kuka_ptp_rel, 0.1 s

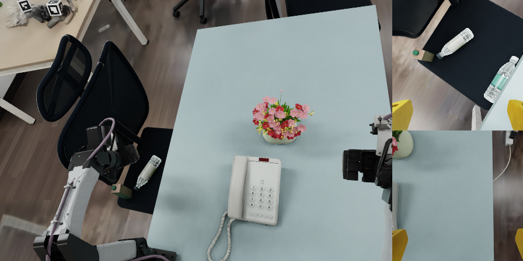R joints -12 76 98 -84 -6 -10, 269 -345 319, 47 2 -88, 1 -100 -2, 94. L joints 12 77 66 -54 -15 -13, 298 422 185, 35 34 -87, 51 -85 -13, 81. Camera 3 -203 974, 43 37 -82, 18 -93 -33

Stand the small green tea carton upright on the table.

L: PTP_REL {A1 -0.17, A2 1.39, A3 -2.27, A4 3.43, A5 -2.36, A6 -2.81}
L: GRIP(81.2)
